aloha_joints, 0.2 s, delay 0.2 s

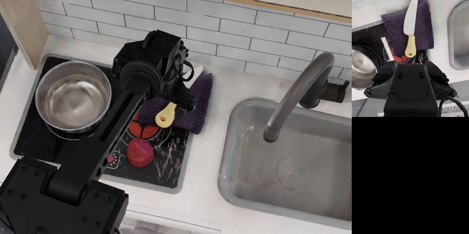R joints -6 15 13 2 64 5, 329 -27 95, -3 2 -100, -22 -98 -1, 55. Camera 5 -131 848, 38 10 -92, 25 -97 0
[-0.096, 0.256, 0.219, 0.041, 1.121, 0.092, 0.99]

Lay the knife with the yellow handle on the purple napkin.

[-0.097, 0.226, 0.210, 0.038, 1.154, 0.096, 1.00]
